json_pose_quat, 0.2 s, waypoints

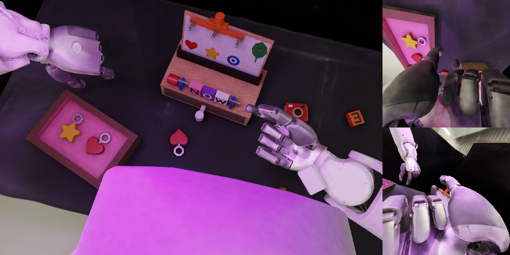R 399 -51 211, 16 81 57, -16 -55 82, 23, tips -47 -79 197, -44 -109 196, -26 -77 97, -6 -78 92, 12 -86 82. L 436 304 110, 11 9 -99, 53 -85 -2, 41, tips -50 72 196, -47 124 197, -27 81 94, -5 83 90, 13 89 80. Camera 174 24 794, 27 6 -96, 21 -98 0
{"right": {"position": [0.399, -0.051, 0.211], "rotation": [0.107, 0.035, 0.464, 0.879], "gripper": 0.023, "thumb": [-0.047, -0.079, 0.197], "index": [-0.044, -0.109, 0.196], "middle": [-0.026, -0.077, 0.097], "ring": [-0.006, -0.078, 0.092], "little": [0.012, -0.086, 0.082]}, "left": {"position": [0.436, 0.304, 0.110], "rotation": [0.028, -0.958, -0.276, -0.067], "gripper": 0.041, "thumb": [-0.050, 0.072, 0.196], "index": [-0.047, 0.124, 0.197], "middle": [-0.027, 0.081, 0.094], "ring": [-0.005, 0.083, 0.090], "little": [0.013, 0.089, 0.080]}}

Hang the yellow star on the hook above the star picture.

{"right": {"gripper": 0.025}, "left": {"position": [0.383, 0.328, 0.098], "rotation": [0.017, -0.969, -0.243, -0.037], "gripper": 0.043, "index": [-0.047, 0.123, 0.197]}}
